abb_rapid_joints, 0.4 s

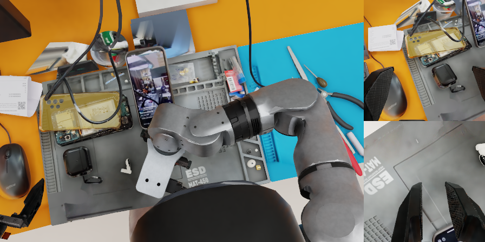R joints -71 -20 77 -18 -9 38 75, 148 46 43, -22 18 -96, 52 86 4, 23. L joints 22 39 72 -48 -19 71 -81, 162 273 173, 74 -33 -59, -38 -92 4, 82. Camera 104 18 698, 17 -4 -98, -21 -98 0
T_ROB_R: MoveAbsJ [-70.8,-19.9,77.1,-17.5,-8.7,37.7,75.1], vmax, fine, tool0;
T_ROB_R: g_MoveTo 23.0;
T_ROB_L: MoveAbsJ [22.2,38.5,71.7,-48.5,-18.6,71.3,-80.8], vmax, fine, tool0;
T_ROB_L: g_MoveTo 82.2;

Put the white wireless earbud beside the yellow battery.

T_ROB_R: MoveAbsJ [-78.2,-11.7,80.0,-5.8,-5.8,30.4,74.7], vmax, fine, tool0;
T_ROB_R: g_MoveTo 23.5;
